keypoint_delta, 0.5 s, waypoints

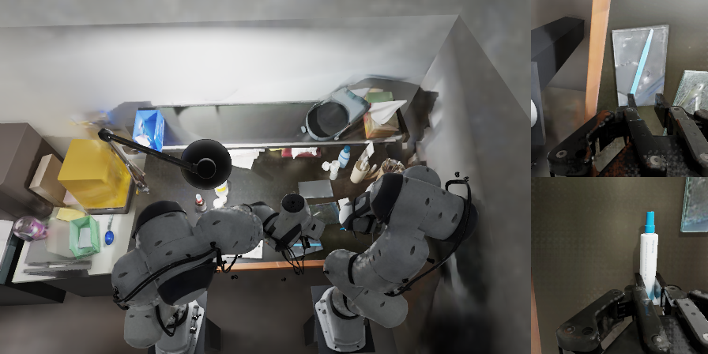R 397 1239 516, -1 100 0, -13 -1 99, 16. L 148 1142 427, 19 98 5, -22 0 98, 28. Camera 1259, 0 85 53, 100 0 0

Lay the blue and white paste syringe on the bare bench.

R499504501503500478497500523 L523527511476503498464504487
